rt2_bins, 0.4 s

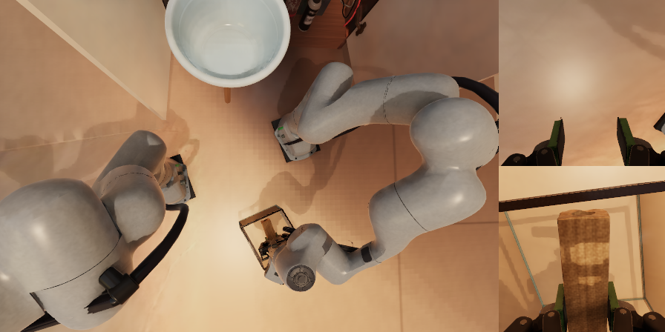R -405 -27 108, -1 1 -100, -1 100 1, 38. L -35 734 322, 0 -6 -100, 51 -86 5, 55. Camera -109 41 962, 1 -10 -100, -35 -93 9

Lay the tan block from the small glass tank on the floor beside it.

0 128 128 147 128 128 128 255 91 120 124 119 125 136 96
